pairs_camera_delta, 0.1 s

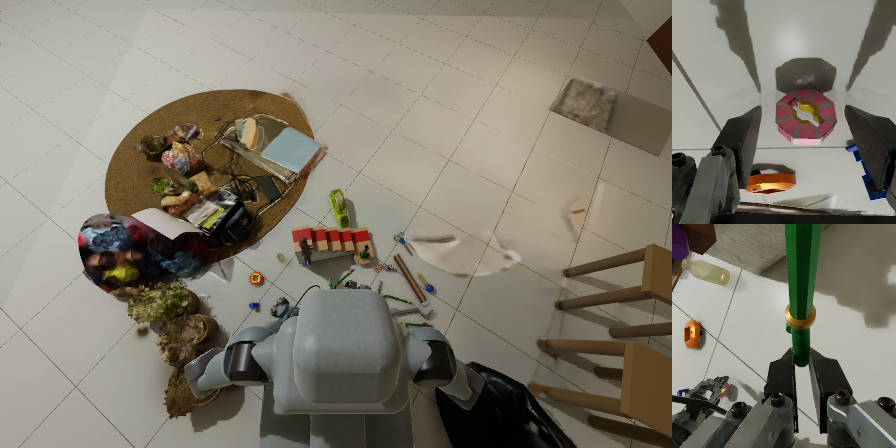R -13 306 1265, -49 -12 86, 82 27 50, 10. L -306 410 1382, -42 7 91, -59 73 -33, 55. Camera 1453, 2 -41 -91

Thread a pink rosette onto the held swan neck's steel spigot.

R: grip=-10 | L: position x=+0 y=+0 z=+0 rotation rx=+0.0 ry=-0.1 rz=+0.0 grip=-40
